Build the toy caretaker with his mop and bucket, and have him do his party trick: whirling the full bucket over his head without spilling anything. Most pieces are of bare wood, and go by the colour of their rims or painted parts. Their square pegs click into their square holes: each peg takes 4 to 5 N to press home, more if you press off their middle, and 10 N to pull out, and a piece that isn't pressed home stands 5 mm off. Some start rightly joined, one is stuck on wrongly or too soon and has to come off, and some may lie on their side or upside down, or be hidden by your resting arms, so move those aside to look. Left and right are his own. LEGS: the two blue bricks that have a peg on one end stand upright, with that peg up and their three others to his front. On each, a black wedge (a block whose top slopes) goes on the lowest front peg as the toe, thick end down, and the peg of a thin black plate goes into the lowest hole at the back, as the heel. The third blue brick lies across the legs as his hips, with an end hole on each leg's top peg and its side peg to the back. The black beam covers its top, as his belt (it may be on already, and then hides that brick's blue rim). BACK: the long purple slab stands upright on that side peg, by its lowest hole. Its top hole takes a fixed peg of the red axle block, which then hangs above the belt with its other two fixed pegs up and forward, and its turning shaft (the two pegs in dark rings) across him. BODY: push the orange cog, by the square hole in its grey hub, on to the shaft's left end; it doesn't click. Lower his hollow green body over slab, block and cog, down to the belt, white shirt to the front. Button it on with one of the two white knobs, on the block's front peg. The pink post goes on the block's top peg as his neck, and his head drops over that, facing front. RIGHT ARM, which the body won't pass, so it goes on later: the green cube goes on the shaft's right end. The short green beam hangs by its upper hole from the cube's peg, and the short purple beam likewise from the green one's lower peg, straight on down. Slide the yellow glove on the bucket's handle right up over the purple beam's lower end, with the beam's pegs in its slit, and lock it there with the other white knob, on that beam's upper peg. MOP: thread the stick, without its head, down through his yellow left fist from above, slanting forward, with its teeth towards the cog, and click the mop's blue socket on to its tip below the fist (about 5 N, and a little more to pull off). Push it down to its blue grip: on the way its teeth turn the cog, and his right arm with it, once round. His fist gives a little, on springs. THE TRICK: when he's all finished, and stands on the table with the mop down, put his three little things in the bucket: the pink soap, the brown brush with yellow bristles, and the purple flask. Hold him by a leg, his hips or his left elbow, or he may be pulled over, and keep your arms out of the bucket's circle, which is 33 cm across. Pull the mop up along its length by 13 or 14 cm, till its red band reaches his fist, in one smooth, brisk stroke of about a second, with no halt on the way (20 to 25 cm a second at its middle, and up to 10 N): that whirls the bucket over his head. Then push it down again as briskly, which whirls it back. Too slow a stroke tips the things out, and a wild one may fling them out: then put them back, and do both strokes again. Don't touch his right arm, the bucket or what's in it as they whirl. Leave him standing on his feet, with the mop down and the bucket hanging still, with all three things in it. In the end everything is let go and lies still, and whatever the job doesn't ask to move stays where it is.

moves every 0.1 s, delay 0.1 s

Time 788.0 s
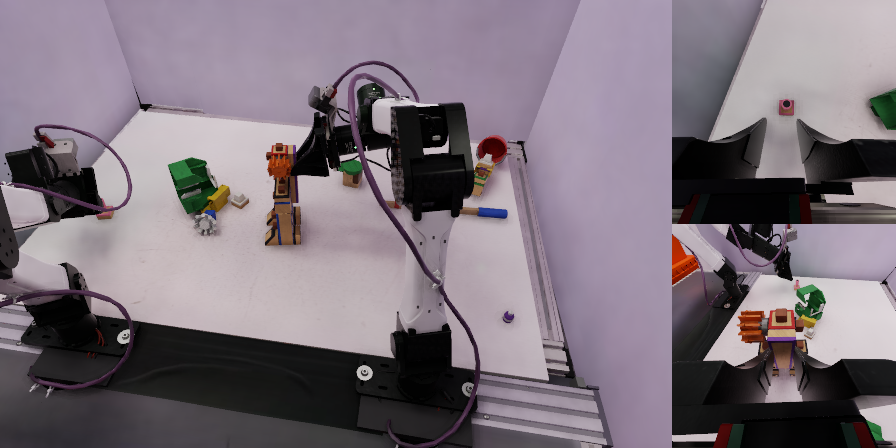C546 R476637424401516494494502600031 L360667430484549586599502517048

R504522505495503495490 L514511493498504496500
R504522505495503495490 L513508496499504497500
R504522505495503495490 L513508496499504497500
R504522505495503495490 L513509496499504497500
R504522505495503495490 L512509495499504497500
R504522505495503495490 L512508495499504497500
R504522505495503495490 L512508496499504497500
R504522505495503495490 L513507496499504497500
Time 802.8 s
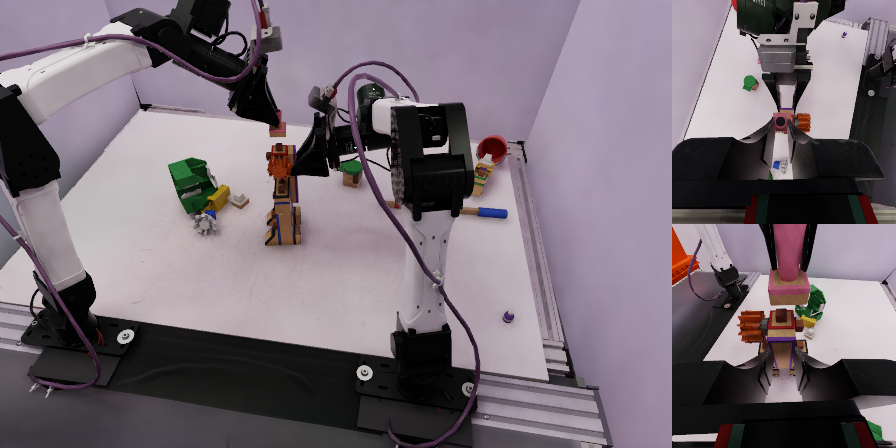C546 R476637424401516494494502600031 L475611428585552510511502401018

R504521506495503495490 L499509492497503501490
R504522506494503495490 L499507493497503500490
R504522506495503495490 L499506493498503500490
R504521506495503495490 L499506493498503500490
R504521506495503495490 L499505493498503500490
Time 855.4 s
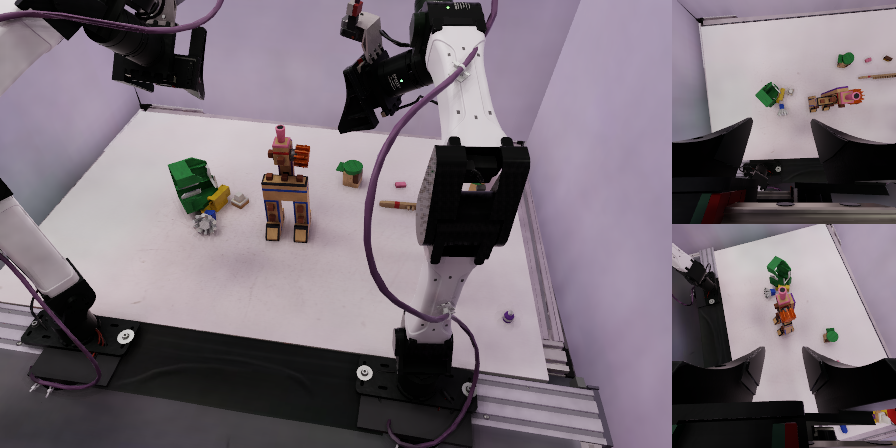C546 R502603413421552534540502592060 L429596426512565575598505480093

L492491499
L492491499
L492490500
L493490500
L493490500
L493490500
L493490500
L493490500
L493491500
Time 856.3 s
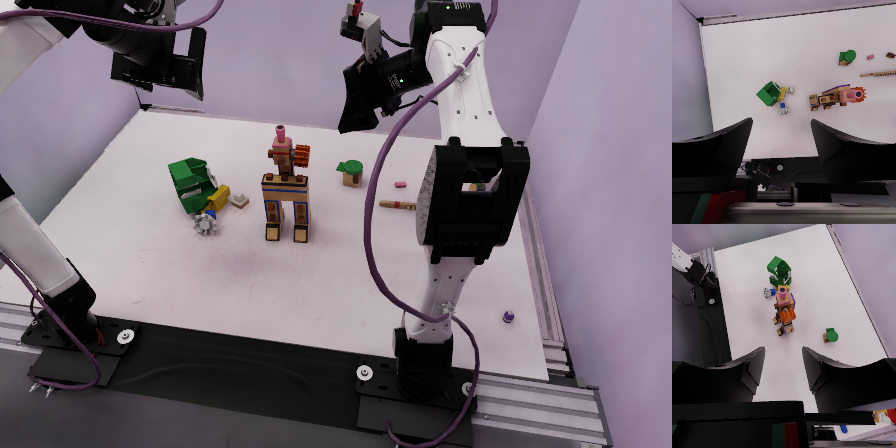C546 R502603413421552534540502592060 L429595426513565575598505479093

L494494500
L494495500
L495494500
L495494500
L495494500
L495494500
L495494500
L495494500
L496495500
L497497499
L498499499
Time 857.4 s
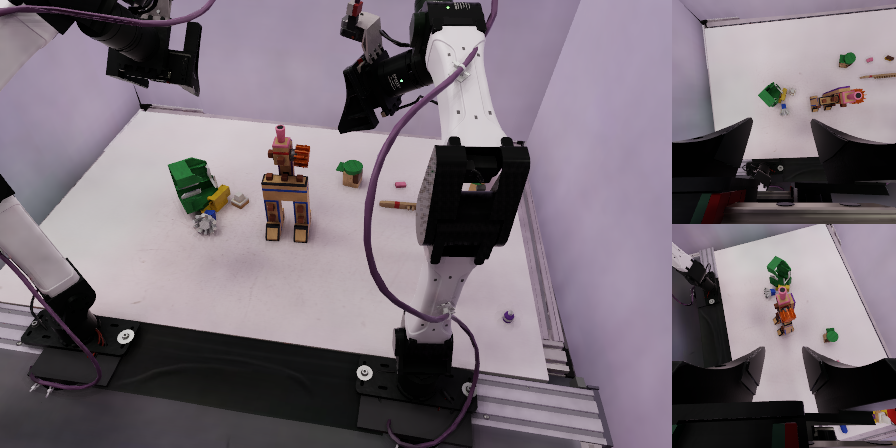C546 R502603413421552534540502592060 L428594427512564576598505480093

L499499499
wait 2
L490507501496502506500
L480514503492504512500
L475523506488507517500
L477529507485510520500
L483534507482513520500
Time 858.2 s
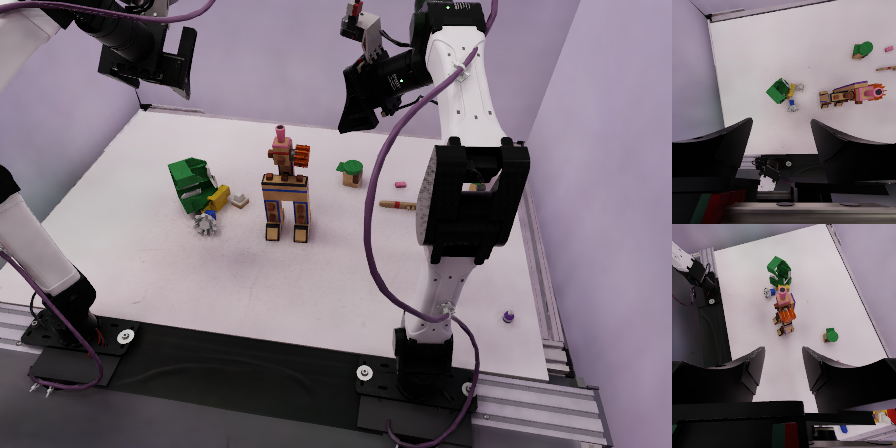C546 R502603413421552534540502592060 L421598429506572570596515476093

L486535507481515519500
L489537508481516516500
L491538508481518515500
L494539510481519513500
L496542511480519512500
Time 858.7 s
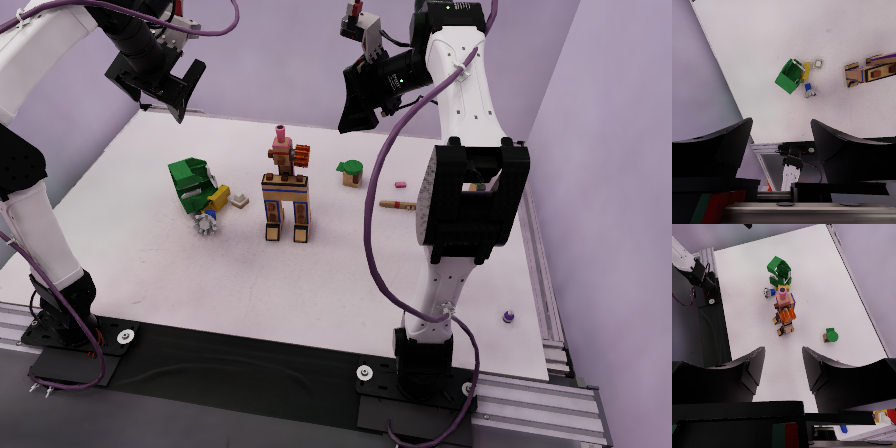C546 R502603413421552534540502592060 L417611434500586551586526457093

L497545511479520511500
L498546511479520509500
L497546509479520507500
L497546508479520505500
L498533503484515503500
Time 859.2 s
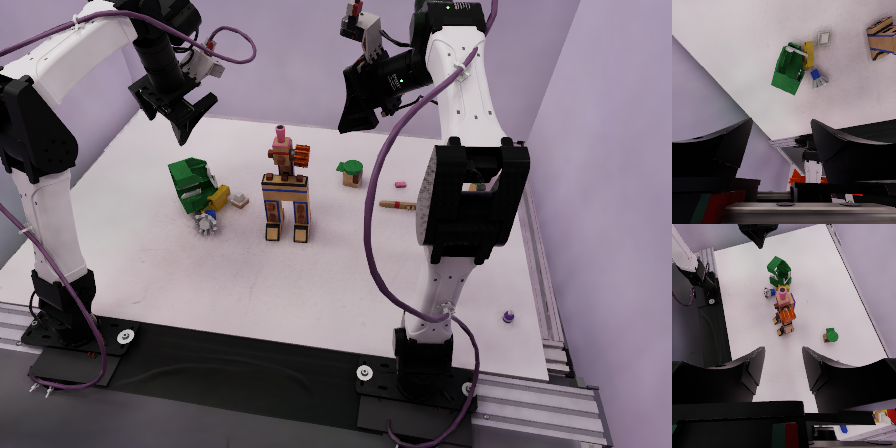C546 R502603413421552534540502592060 L415629441497595530572522434093

L497533501484515502500
L497530499485514501500
L496531498484513501500
L497526496487509501500
L498523495488508501500
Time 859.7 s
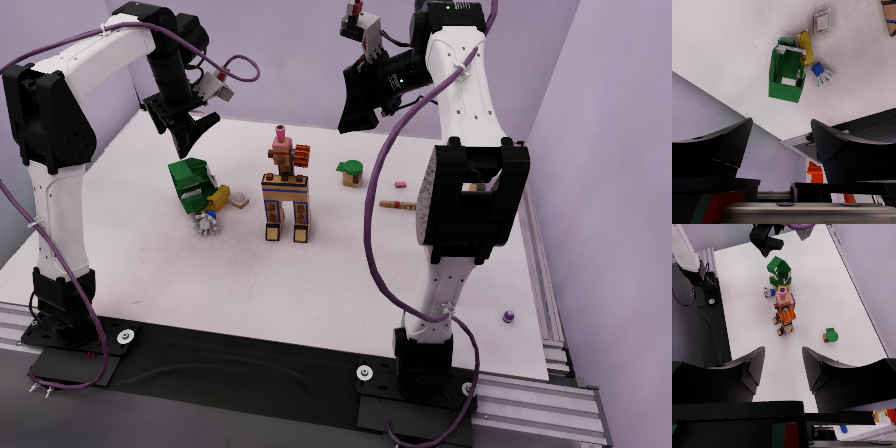C546 R502603413421552534540502592060 L414640444498599516561513422093

L498518493489507500500
L498518493489507500500
L497519493489506500500
L497517493490505500500
L498515492491505500500
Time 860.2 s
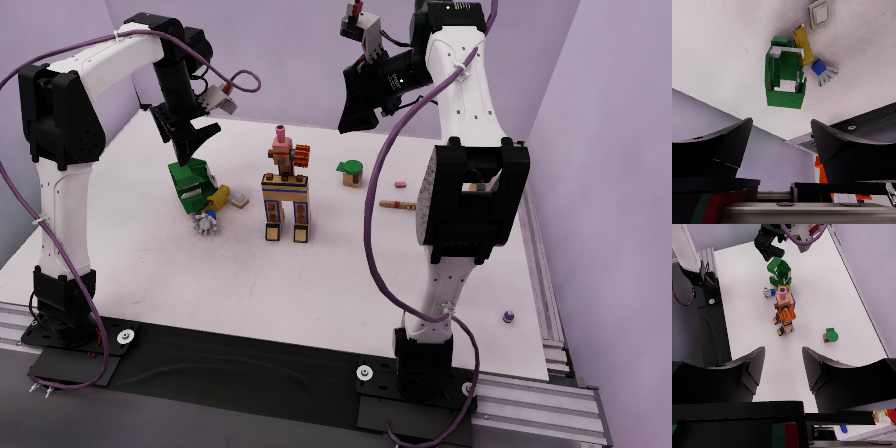C546 R502603413421552534540502592060 L413645445499600509555508417093

L498514492491504500500
L498515491490504500500
L498514491491503500500
L498511490492502500500
L499507490493501500500
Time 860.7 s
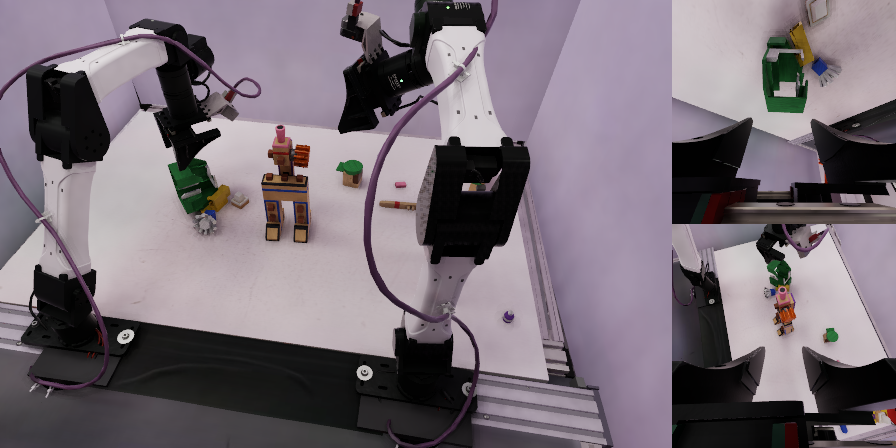C546 R502603413421552534540502592060 L413648446500600505552504415093

L499505489494501500500
L499505489494501500500
L499505490494500500500
L499505490494500500500
L499505489494500500500
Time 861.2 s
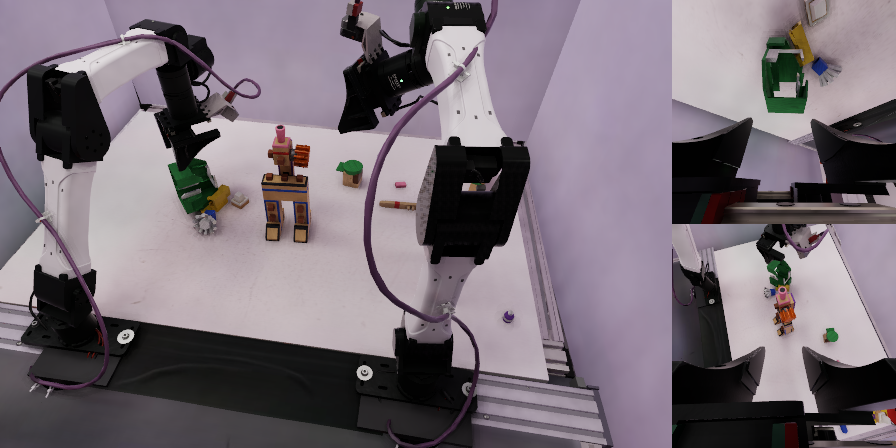C546 R502603413421552534540502592060 L413648446500600505551504414093

L499505490494500500500
L499505490494500500500
L499505489494500500500
L499505490494500500500
L499505490494500500500
L499505489494500500500
L499505490494500500500
L499505489494500500500
L499505490494500500500
L499505490494500500500
L499505490494500500500
L499505490494500500500
L499505490494500500500
L499505490495500501500
L498504492496500501500
L499503494
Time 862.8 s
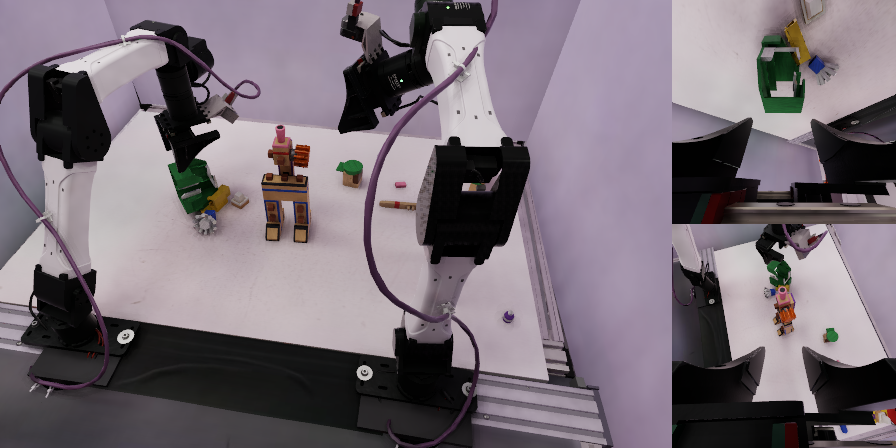C546 R502603413421552534540502592060 L413649444501600502551501414093

L499503495
L499503495
L499503496
L499503496
L497513496499499499500
L495520495500499498500
L494525496501498497500
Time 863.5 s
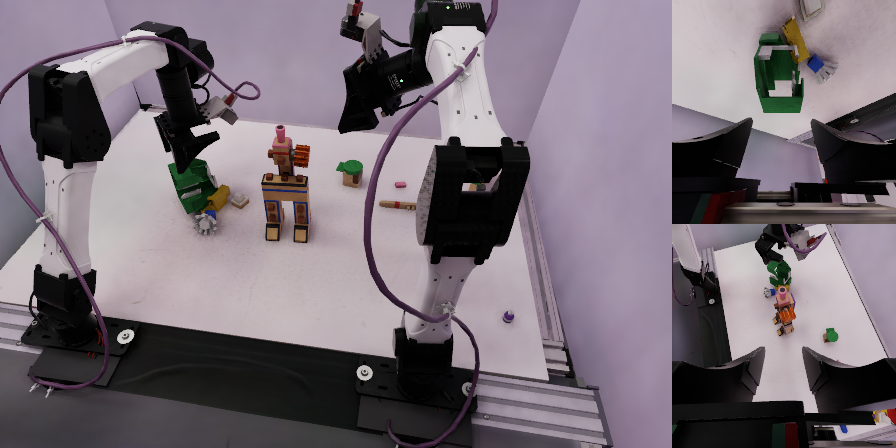C546 R502603413421552534540502592060 L412653442499600497552497414093

L497512502505499496500
L502502508509500495500
L505497509510500496500
L505500506508500497500
L504502504507500498500
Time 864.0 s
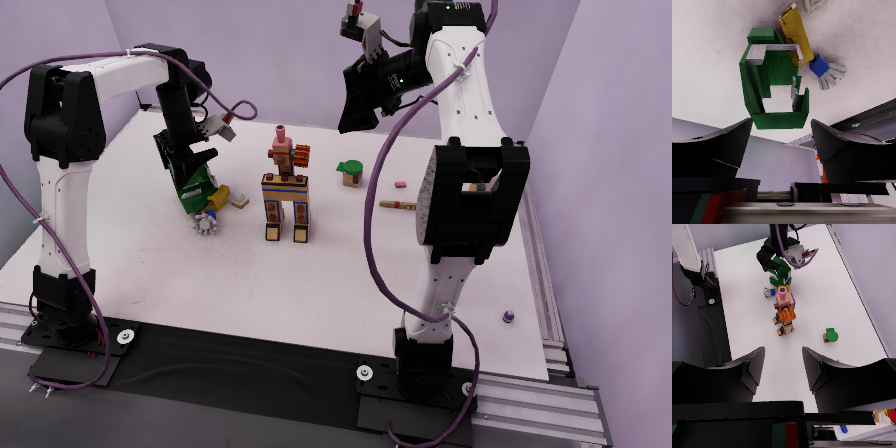C546 R502603413421552534540502592060 L410660442501600496553496415093

L504502504506500498500
L504501503506500498500
L504500504506500498500
L504499503506500498500
L504496502505500498500
